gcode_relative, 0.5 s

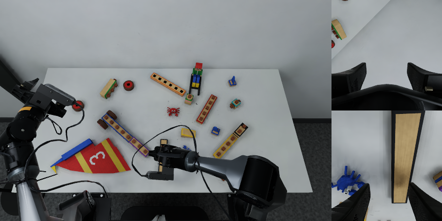R 194 -3 43, 25 -2 -97, 5 100 0, 53. L 332 378 317, 87 12 -47, 24 73 64, 72. Camera -4 14 884, 42 -1 -91, 1 -100 1

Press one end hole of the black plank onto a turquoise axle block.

T1 G91 G1 X-34.2 Y15.1 Z16.2 A0.2 B10.7 C0.4 S53.0
T2 G91 G1 X0.0 Y0.0 Z0.0 A0.0 B0.0 C0.0 S72.6
